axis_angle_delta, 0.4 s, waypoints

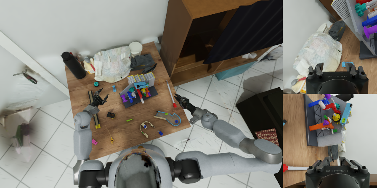R 460 -294 174, 77 57 -28, 34 0 94, 26. L 546 236 151, 81 -39 -43, -58 -48 -66, 63. Camera 78 -21 1264, 36 -2 -93, -8 -100 -1

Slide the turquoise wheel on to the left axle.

right position: 0.0 0.0 0.0; rotation: -0.79 0.46 -0.42 0.1; gripper: 2.6
left position: 4.2 8.0 -4.8; rotation: -0.73 0.44 0.52 29.2; gripper: 6.4
